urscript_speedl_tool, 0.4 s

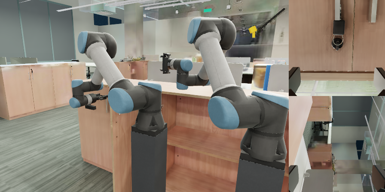R 126 75 1429, -48 0 88, 0 -100 0, 85. L -333 337 1501, 52 0 85, -85 0 52, 85. Camera 678, 0 22 97, 100 0 0

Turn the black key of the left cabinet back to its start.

halt
